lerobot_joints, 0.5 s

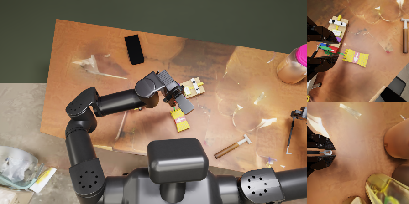R joints -83 -82 108 -61 -100 47 5, 360 -686 78, 24 -9 -97, -36 -93 0, 15. L joints -68 23 -78 -106 -21 24 -83, 404 -69 187, 5 -23 -97, -57 79 -22, 32. Camera 13 58 1315, 32 -1 -95, -1 -100 1
{"right_j1.pos": -83.1, "right_j2.pos": -81.6, "right_j3.pos": 108.3, "right_j4.pos": -61.0, "right_j5.pos": -100.4, "right_j6.pos": 46.6, "right_j7.pos": 5.0, "right_grip.pos": 15, "left_j1.pos": -67.5, "left_j2.pos": 23.3, "left_j3.pos": -77.8, "left_j4.pos": -106.3, "left_j5.pos": -21.0, "left_j6.pos": 23.6, "left_j7.pos": -82.8, "left_grip.pos": 31}

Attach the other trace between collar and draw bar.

{"right_j1.pos": -83.1, "right_j2.pos": -81.6, "right_j3.pos": 108.3, "right_j4.pos": -61.0, "right_j5.pos": -100.4, "right_j6.pos": 46.6, "right_j7.pos": 5.0, "right_grip.pos": 0, "left_j1.pos": -59.9, "left_j2.pos": 28.9, "left_j3.pos": -68.1, "left_j4.pos": -108.7, "left_j5.pos": -6.2, "left_j6.pos": 22.7, "left_j7.pos": -78.0, "left_grip.pos": 32}
